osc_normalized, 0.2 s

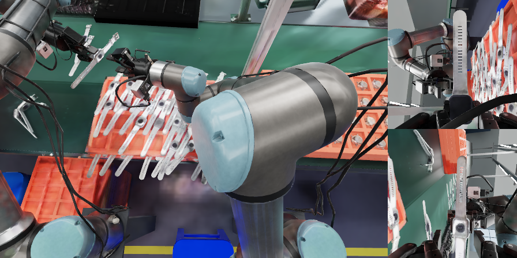R 524 264 232, 41 88 -23, 10 20 97, 50. L 565 339 226, -41 -91 -12, 5 12 -99, 35. Camera 72 -6 755, 39 1 -92, 2 -100 0

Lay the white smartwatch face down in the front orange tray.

[0.011, 0.016, 0.007, 0.030, -0.015, 0.000, -0.15, -0.018, 0.010, 0.012, -0.035, 0.015, -0.004, 1.00]
